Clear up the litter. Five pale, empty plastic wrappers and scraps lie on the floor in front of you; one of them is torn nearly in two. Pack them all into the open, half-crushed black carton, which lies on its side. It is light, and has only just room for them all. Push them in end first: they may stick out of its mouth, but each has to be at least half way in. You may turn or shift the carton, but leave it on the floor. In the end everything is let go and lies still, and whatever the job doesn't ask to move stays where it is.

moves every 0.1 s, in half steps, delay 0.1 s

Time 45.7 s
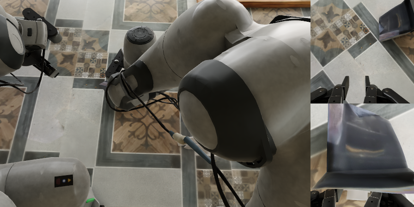C565 R487713354494600503542500591052e532562284 L421670352513598516576500436033e438546241

hold
hold
hold
hold
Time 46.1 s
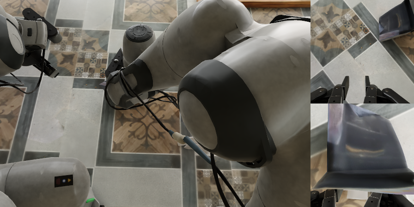C565 R487712354495600502541501591052e532562284 L421670352513598516576500436033e438546241

hold
R500500500500500500514
R500500500502500500511
R500500500502500500511
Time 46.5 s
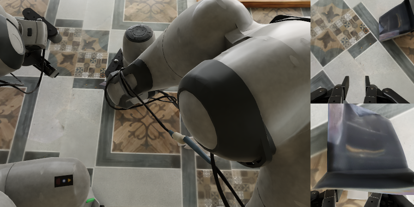C565 R487713353495600502541501591054e532562284 L421670352513598516576500436033e438546241

R500500500500500500506
hold
hold
hold
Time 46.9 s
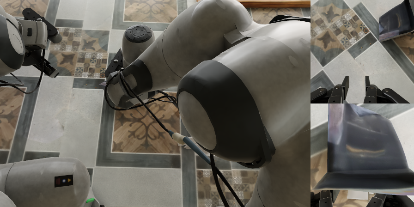C565 R487713353496600502541500591063e532562284 L421670352513598516576500436033e438546241

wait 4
R515478494
R532456485
R573432462500488502500
R611410434500476500500
R645412404500462502500
R664418385500454502500
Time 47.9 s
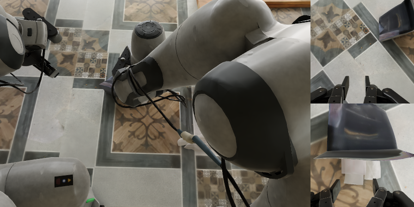C565 R496707352496600502536500593063e537558279 L421670352513598516576500436033e438546241

R672440372500448502488
R673458367500446502488
R667482368500444502481
R666500372502444502491
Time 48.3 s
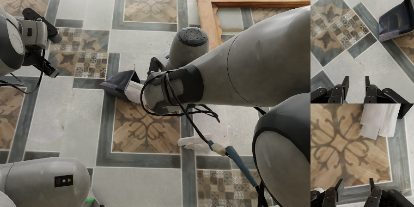C565 R521700338495600499512502599051e547549264 L421670352513598516576500436033e438546241

R650522387505450503489
R636540400507456503500
R601550423507466503500
R574556442506474501500
